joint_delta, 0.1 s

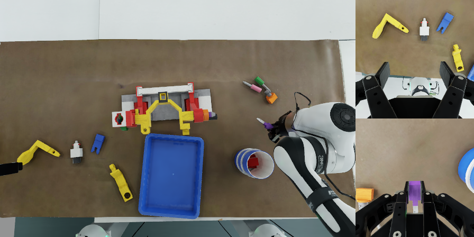R joints 3 -1 -1 -132 2 131 132, 508 -379 79, -1 0 -100, -78 62 1, 22. L joints -7 -31 10 -125 5 96 0, 389 485 308, 0 0 -100, 8 -100 0, 81. Camera 459 2 858, 12 0 -99, -1 -100 0

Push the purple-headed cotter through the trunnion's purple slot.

R503499502509492486492478 L500500500500500500500501
